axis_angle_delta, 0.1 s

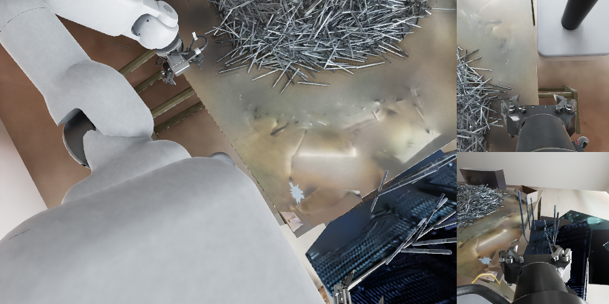R 301 -316 755, 78 24 -58, 29 -96 -1, 88. L 196 418 637, 11 -5 -99, -99 -1 -11, 88. Camera 96 -2 1627, 9 15 -98, 87 -50 0

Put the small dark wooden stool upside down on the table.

left position: -6.3 3.3 1.4; rotation: 0.52 0.79 0.34 7.2
